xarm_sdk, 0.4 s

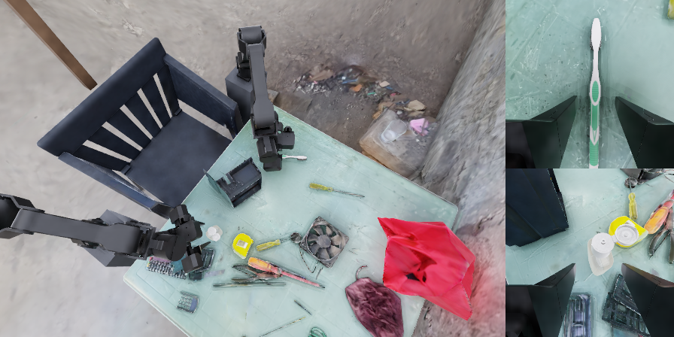R 296 -233 87, 37 53 -76, 82 -57 0, 56. L 340 159 27, 36 19 -91, 49 -87 1, 44. Camera 473 -223 862, -21 31 -93, 83 56 0
right.set_servo_cartesian([296.2, -233.3, 87.4, -180.0, -40.3, 55.3])
right.set_gripper_position(553)
left.set_servo_cartesian([340.0, 158.8, 26.7, 179.2, -24.0, 29.5])
left.set_gripper_position(432)

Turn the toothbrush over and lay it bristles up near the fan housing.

right.set_gripper_position(547)
left.set_servo_cartesian([343.9, 161.4, 15.6, 179.3, -24.0, 29.3])
left.set_gripper_position(440)
